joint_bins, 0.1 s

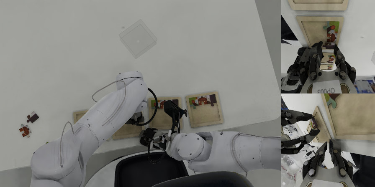R joints -52 -61 -11 -80 57 6 -17, 334 15 15, 43 56 -71, -42 -56 -71, 6. L joints 38 -90 0 -44 -131 37 55, 409 32 26, -3 0 -100, 100 -1 -3, 34. Camera 131 59 1392, 24 -4 -97, -18 -98 0

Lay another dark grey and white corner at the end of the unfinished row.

128 128 128 128 128 128 128 16 128 126 129 130 130 129 126 72
